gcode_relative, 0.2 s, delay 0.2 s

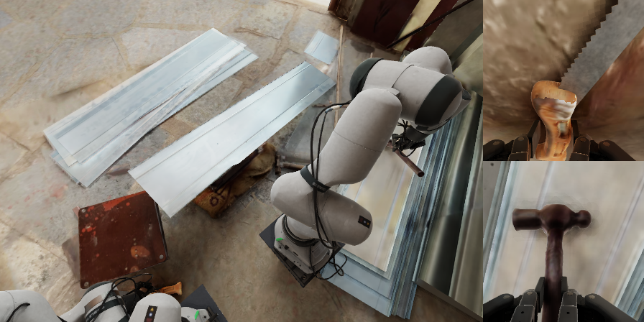R -46 -875 179, -3 4 -100, -80 -60 0, 23. L 166 300 19, -16 -51 -85, 96 -29 0, 40. Camera 3 3 1115, 34 -28 -90, -64 -77 0

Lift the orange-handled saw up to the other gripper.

T1 G91 G1 X-0.8 Y0.7 Z-0.3 A0.2 B0.1 C0.3 S0.3
T2 G91 G1 X0.0 Y0.0 Z0.0 A0.0 B0.0 C0.0 S0.1
